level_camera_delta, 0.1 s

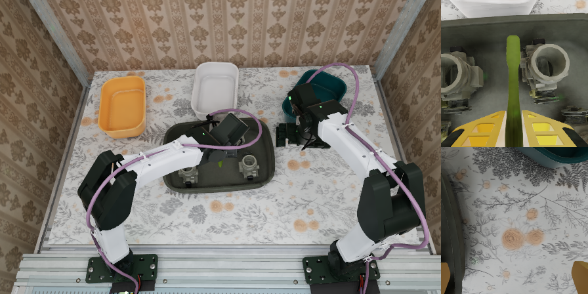R 199 821 490, 2 95 31, 100 0 -5, 93. L -37 840 500, 4 80 59, 100 -4 -1, 12. Camera 956, -4 86 50, 100 5 0

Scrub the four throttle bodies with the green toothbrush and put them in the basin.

R497493499502498503501 L489510493498496506488
